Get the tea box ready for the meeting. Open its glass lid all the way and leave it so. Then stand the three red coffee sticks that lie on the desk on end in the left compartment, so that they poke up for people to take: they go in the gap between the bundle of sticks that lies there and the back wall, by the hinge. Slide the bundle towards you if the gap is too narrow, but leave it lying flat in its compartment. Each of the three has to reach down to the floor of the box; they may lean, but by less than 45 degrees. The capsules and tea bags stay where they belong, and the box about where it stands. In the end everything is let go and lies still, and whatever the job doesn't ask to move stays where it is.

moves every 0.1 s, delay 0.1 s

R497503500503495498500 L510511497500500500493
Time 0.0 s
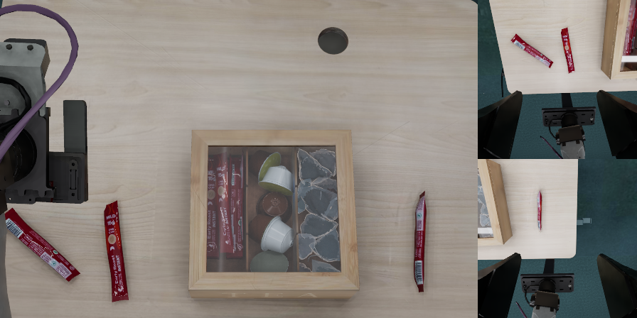C571 R582684310503586550600499495087 L445688314503590544600499495087

R493506500505491496500 L519522494500499500493
R491506500508487495500 L525527491501499500495
R489499501512484493494 L527523492504498500492
R488496504515483493494 L526520494507496500492
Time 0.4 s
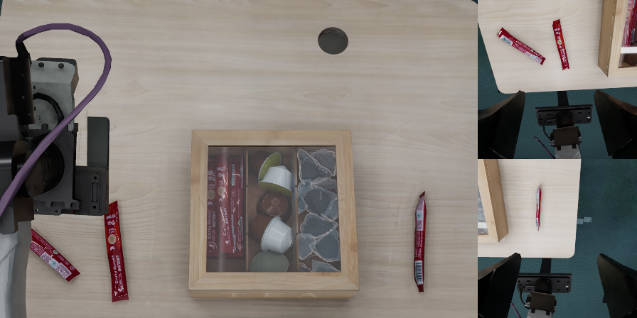C571 R581689309502587550600496502085 L453699311505592539600498493078

R487496506515482494500 L524520496506495500495
R486498507514481494500 L525522497506495500491
R486498508514481494500 L525523498506495500492
R486498508514481494500 L524523497506495500495
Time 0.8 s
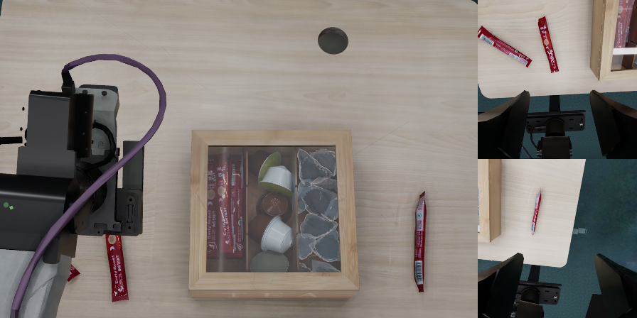C571 R579692308499582557598491516081 L462709309504592539600498493065

R485497507515481494494 L524522497506494500492
R485496507515480494494 L525522497506494500492
R485496507515481494500 L525522497506494499495
R484496508515480494500 L525522497506494499492
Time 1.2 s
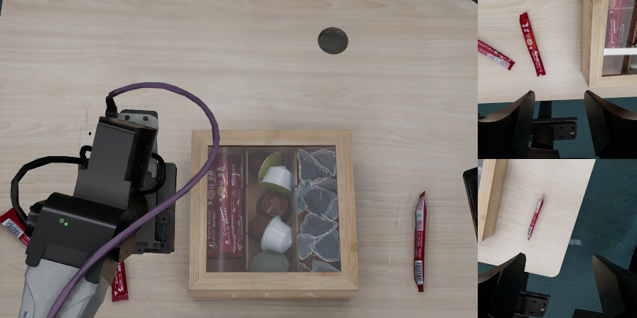C571 R576696308494577563594484529076 L471719306503592539600499494058

R484496508515480494500 L524522498506494499492
R484495508515481495500 L524520499506494499495
R487492507513485496500 L516512501506494499500
R488491507512486497494 L513510502505494499492
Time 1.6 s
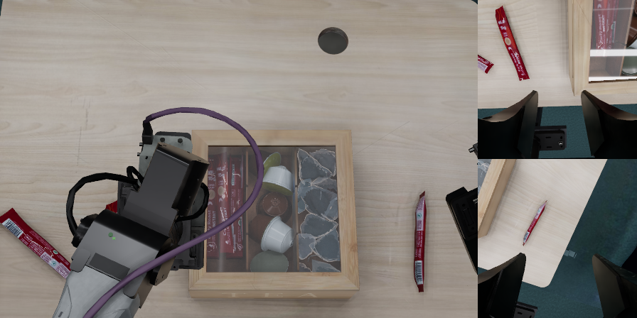C571 R573698308488573567589477541076 L479728304502591540600500495050

R488491507511487497494 L511510502504495499492
R488493506510488497500 L512512499503496500495
R489492505510489497500 L510511499502497500500
R490491504509490498500 L508510500502497500500
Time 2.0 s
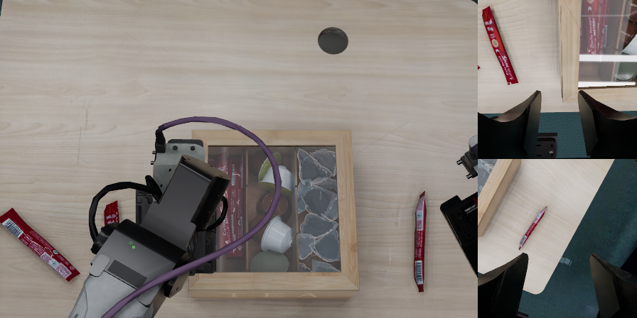C571 R571699309484570569585473546070 L483731303503590543600498497043

R491491504509491499500 L506509500502497501500
R491491504508491499500 L505508500501498501500
R491492503508492499500 L505508499
R492491503508493499500 L504508499
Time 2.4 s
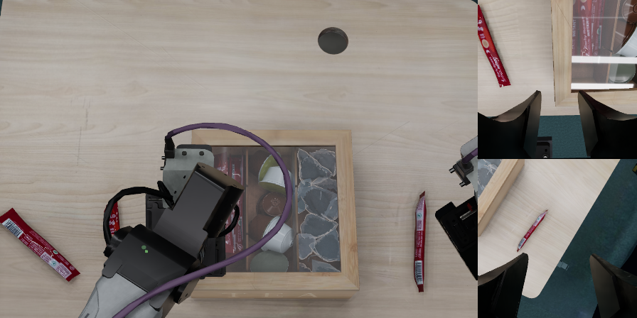C571 R570700309481569570582471550070 L485733303503590544600498498043

R492491503508493499500 L504508498
R492490503507494499500 L502506499
R493490503507494500500 L500504500
R493490503506495500500 L499502500
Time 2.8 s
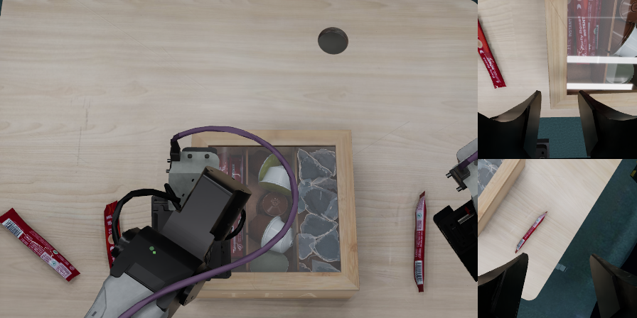C571 R570700309481568571581470551070 L486735303503590544600497499043

R493491502506495500500 L499502500
R495492502505496500500 L498502499
R496494502503497500500 L498502499
R497498501 L498501499
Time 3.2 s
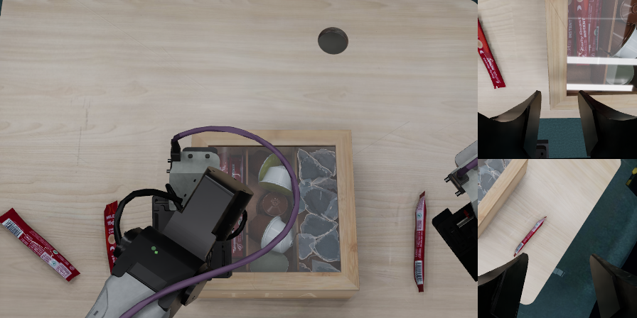C571 R569698309478564574579467552070 L486735303502590544600498499043

hold
hold
hold
hold
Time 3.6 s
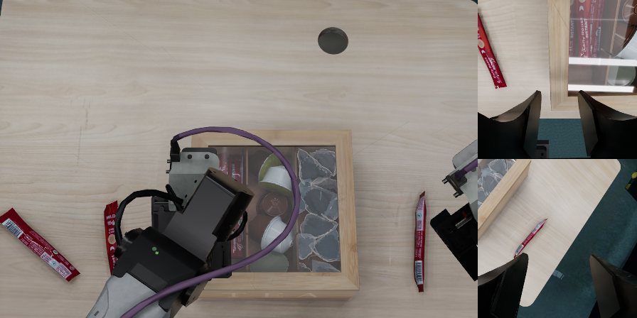C571 R568698309477564574578467553070 L486735303501590544600499500043

R496505500503494497500 L500509499
R491509500507488495500 L500518499
R487513499510482493495 L500520500
R485510500513479492495 L502516503
R484508503514478491493 L504507506503499498492
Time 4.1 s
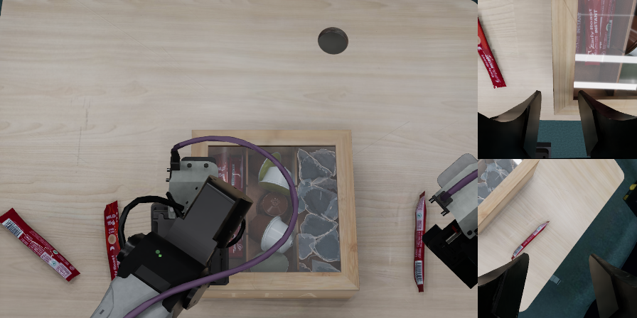C571 R565703308470561574569460561066 L485741301499591542600501500043

R484507504515477491500 L505503506503499498492
R485507504514478492495 L504501505502500499461
R486505503513480493500 L503500504502500499465
R488503503511483494500 L500500503501500500478
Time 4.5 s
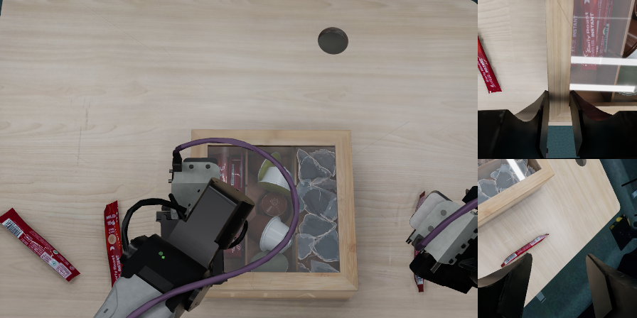C571 R560707308457554572551449569060 L486742302500590543600499500024

R493500503509489495500 L500500503501500500477
R495500502507491496500 L500500503501500500477
R495502501507491496500 L500500503
R494504500506490496500 L500500503
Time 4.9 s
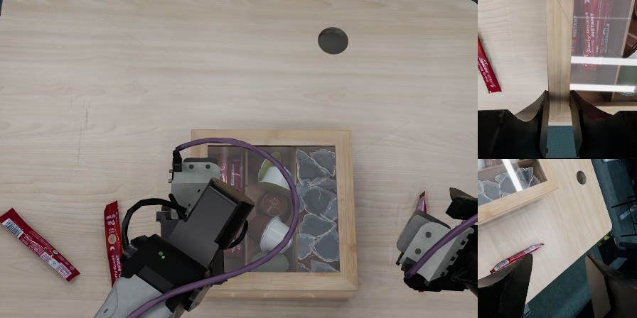C571 R558708309451551571540441570060 L486742302500590543600499500024

R494506499506490496500 L500500503
R496504500505492497500 L500500503
R498502500504495498500 L500500503
R501500500503498499500 L500500503
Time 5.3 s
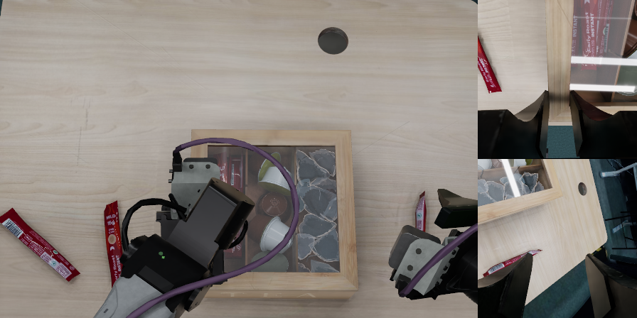C571 R555710308446549568532437571060 L486742302500590543600499500024

L500500503
R502500499 L500500503
R502501499 L501500502
R502501499 L501500502
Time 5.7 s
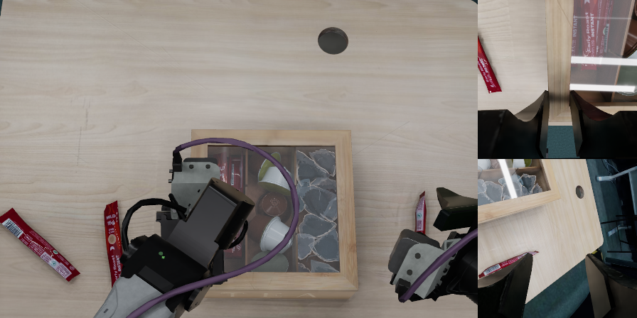C571 R555709309446548569531435569060 L486742302500590543600499500024

R501502499 L501500502
L500500503
L500500503
L500500503
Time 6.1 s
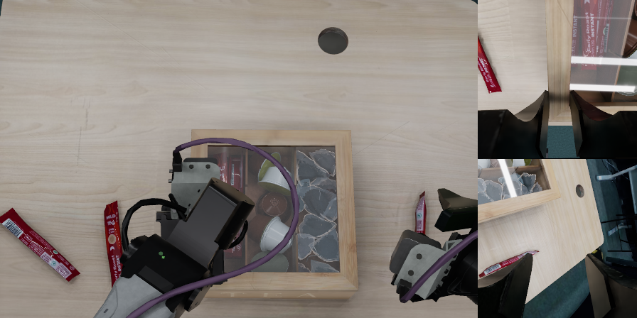C571 R556709308446548569531435569060 L486742302500590543600499500024

L501500502
L501500502
L501500502
R496504500503494498494 L500490502495500500490
R491509499506487496494 L500480501489500501490
R487513499510481493493 L501467503483501501490
R485512499512479492500 L499458503480500500490
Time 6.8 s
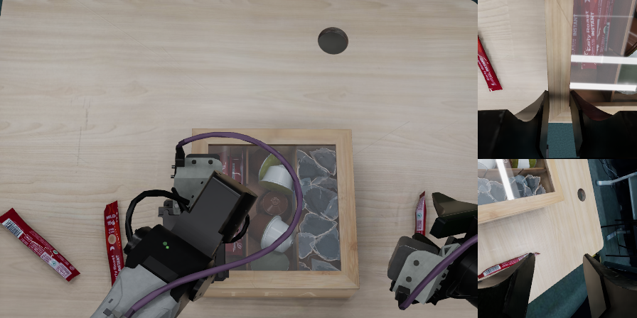C571 R554713308441547566524432570053 L487740303499593536600501500024

R487506501510483494500 L497465500484501499490
R488504501510485494500 L497467498485500499490
R490504502509486495500 L497469498486500499490
R490507501508486495500 L497468500486500499490
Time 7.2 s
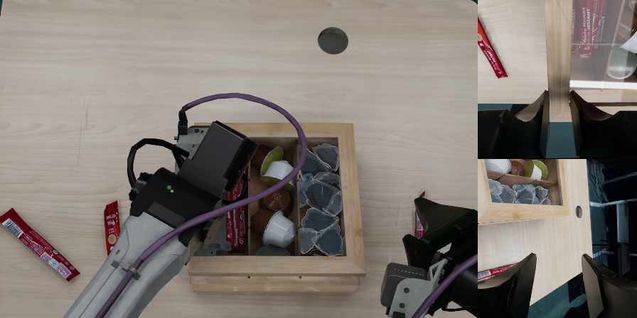C571 R551714307434544561509424565051 L487732306499598521600501499024

R491506501506488496500 L497472498488500499490
R492507501505489496494 L497475498490500499490
R493507500505491497494 L497477498491500499490
R494508500504491497500 L497477499492499499490
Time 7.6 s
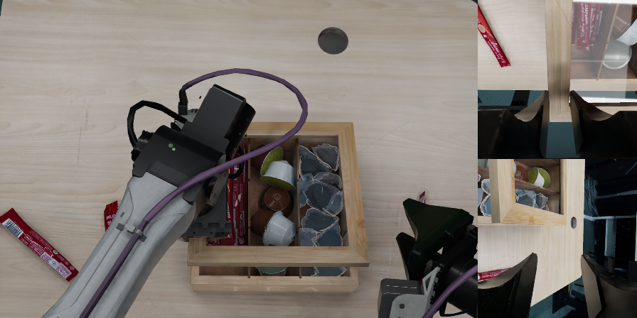C571 R549716307430543557499420560046 L487727308499599511600501499024

R494508499503492498500 L497478499493499499490
R494507500503492498500 L497479499493499499490
R494508499502492498500 L497479499494499499490
R495507500501493498500 L497481498495499499490
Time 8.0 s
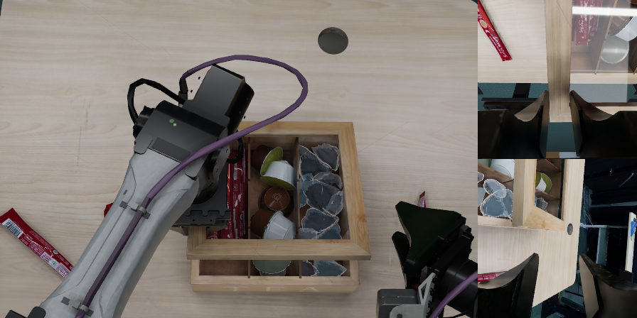C571 R547717307427542554493417555046 L487724309499600505600501499024

R496507499500495499500 L497483497496499498490
R497506499499497500500 L497485496497499498490
R497504498 L497486496
R498504498 L497487495
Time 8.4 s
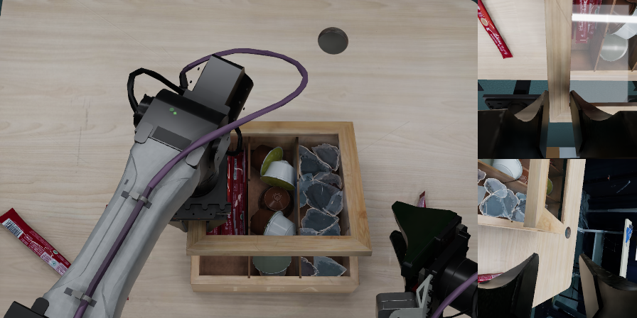C571 R547717307426542552490416554046 L487723309499600504600501499024

R498504499 L497487495
R498504499 L497489494
R499504499 L497492493
R499503498 L497495492
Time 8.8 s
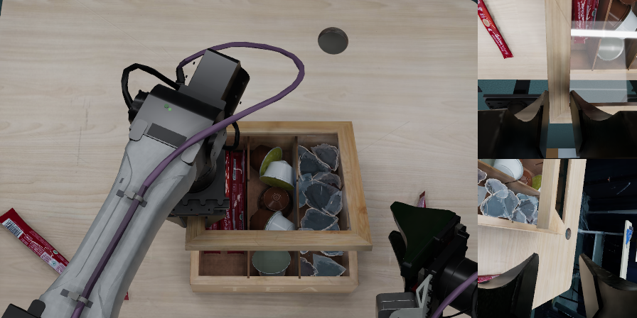C571 R546718307425542551490416554046 L486721310500600505600500500024

R499502498 L498497492
R499502498 L499498493
R500502498 L500499493
R500502499 L500499493
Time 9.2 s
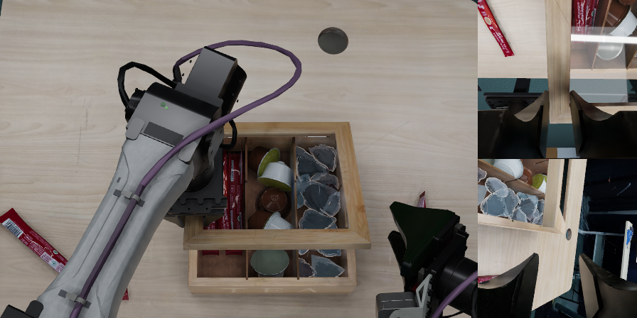C571 R546718307425542551490416554046 L486720310500600504600500500024

R500502499 L500499493
R500501499 L500499494
R500501499 L500499494
L500499494
L500500495
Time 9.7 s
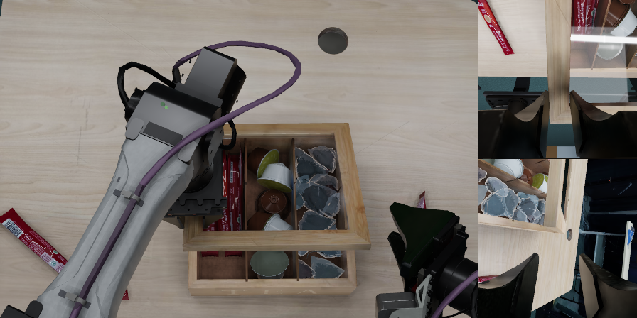C571 R546718307425542551490417555046 L486720309500600503600500501024

L501500497
L501500498
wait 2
R489506508
R478512516
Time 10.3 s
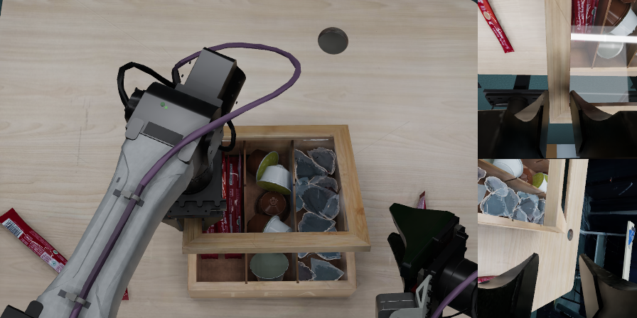C571 R546719307425542550490417555046 L486720309500600502600500501024

R474516522501500499500
R480512530503504498484
R484505535506507498484
R492499529506508499485 L500500499500501500505
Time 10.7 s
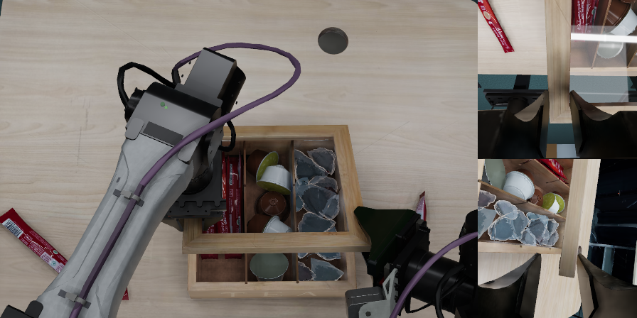C571 R535725310421543544487419557031 L486720309500600502600500501024

R499498521503508500494
R506497515501508500500 L500500500501500500514
R506496511501507500500 L500500500501500500512
R505495510502506499500 L492493504507500500514
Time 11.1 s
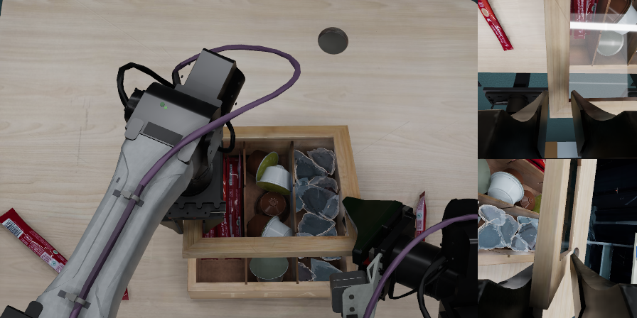C571 R533727313422543545489420559025 L486720307501600500600499500036

R505494510504505499500 L484487509513499501506
R504492511504505499500 L472488506516499501496
R504491511504505499500 L461492504519498501493
R504491512504505499500 L458499505519498502495
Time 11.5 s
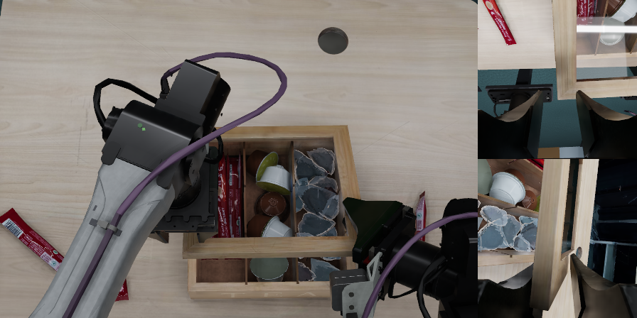C571 R534727313422544546490420560025 L480715301504600507600496499034

R504485516503506502500 L458500510521498503492
R504479520501508505500 L459500515523499503492
R504473524501508508500 L459500516523499503494
R505465531498510512500 L472500521519499503500
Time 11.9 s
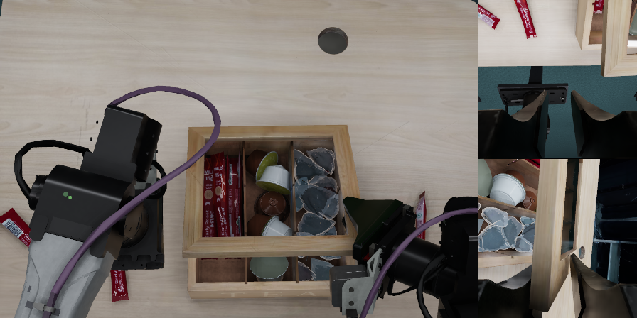C571 R533726314422543546494423563026 L467714294504598519600496501026

R503458536497511516500 L485499526515500504500
R504455541495512520506 L494501530511500504500
R503453542496511521506 L496503529509498504500
R503455542495510522506 L496503528508498504500
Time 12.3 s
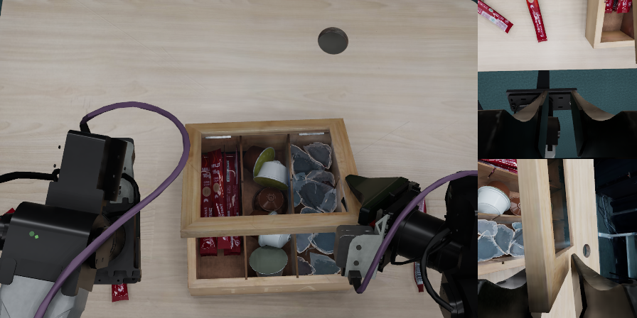C571 R533721322421538548512433573031 L464713294504597525600496498026

R502455542495510522500 L496503527508497504500
R503458542494510522500 L496503525508497503500
R503461541494509522500 L498502521507498502500
R503464540493509522500 L499500516506498501500
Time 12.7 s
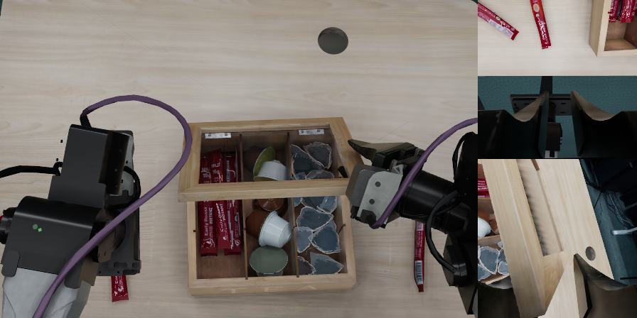C571 R533715332418529550530449580033 L463714298501596528600499499026

R504466539493508522500 L500499511504499500500
R503468537492508522500 L501499506
R504468537492507521500 L501499502
R504470537493507521505
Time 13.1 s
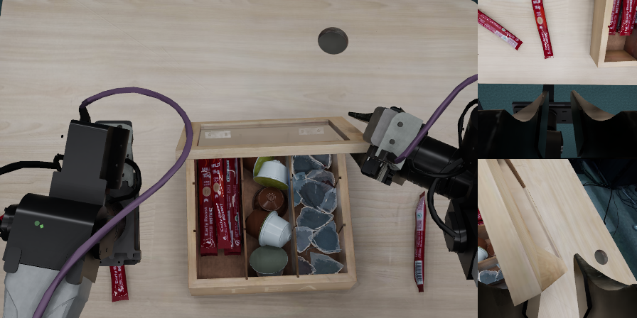C571 R533713340417522551544471585033 L463714301500595532600500500026

R504471537493507521505
R503474534493506519500 L510507508501499499495
R503474532493505517500 L520515516503500499495
R503474529496505514500 L525519520504500499500
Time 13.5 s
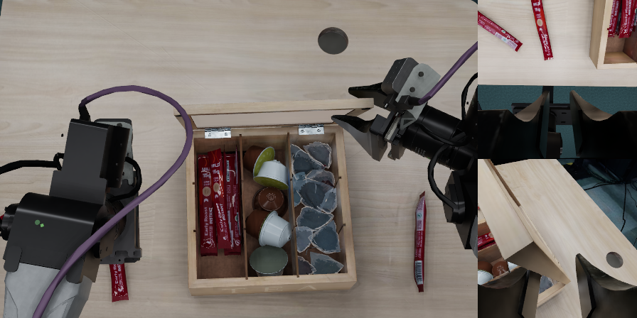C571 R532712348416516552552495585038 L464716303500595532600500501021

R503476528495505513500 L530521523505500499494
R503478528494504512500 L531519526508499499494
R504480528495504511500 L529517526508499499500
R504483527494504511508 L530518527508498498495
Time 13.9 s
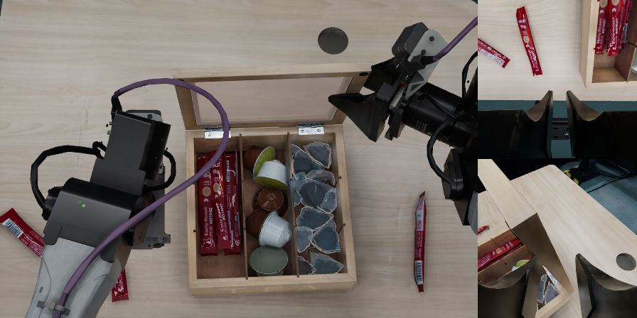C571 R532710354416513553554512583038 L472723309500594535600500499015

R503486526493504512508 L532518529508498498495
R503487525493504511505 L530517526508499498500
R502488525493504511506 L532519526508499499500
R503487525492504511506 L532519527509499499500
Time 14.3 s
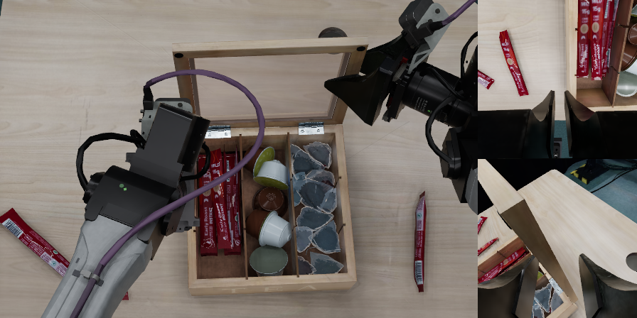C571 R531711359416513553554529579047 L479730317500592540600500500011

R503487524494504510500 L531517526508499499500
R503488522495504509500 L532518526508499498490
R503489520496504508500 L532518527509499498490
R503489518497503507500 L532516525508499498500
